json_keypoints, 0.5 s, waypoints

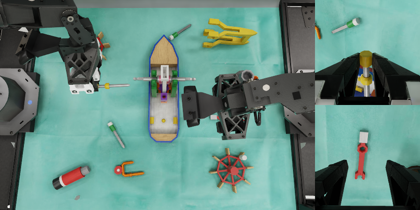R -39 -163 100, 2 1 -100, 100 8 2, 43. L 21 169 148, -39 2 -92, 92 7 -39, 13. Camera -133 2 687, 19 1 -98, 1 -100 -1
{"right": {"points": [-41.5, -164.3, 220.1, -70.7, -165.3, 99.5, -7.4, -160.3, 100.8]}, "left": {"points": [68.6, 166.7, 258.4, 36.5, 170.0, 141.7, 6.0, 167.8, 154.7]}}

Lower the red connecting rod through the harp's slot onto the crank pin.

{"right": {"points": [-44.6, -165.0, 189.7, -74.2, -165.5, 69.1, -10.5, -164.6, 70.3]}, "left": {"points": [68.6, 166.8, 258.2, 30.4, 169.8, 144.0, 12.0, 168.4, 151.9]}}
